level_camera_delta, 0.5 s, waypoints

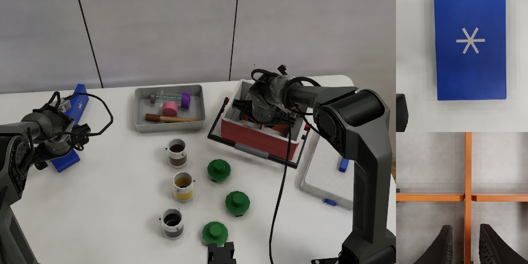R 176 857 657, 12 94 32, 92 1 -39, 18. L -350 852 554, -24 93 27, 77 1 64, 86. Camera 919, 0 81 59, 100 0 0

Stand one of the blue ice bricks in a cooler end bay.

R499475494498501499499 L506496499510501508501
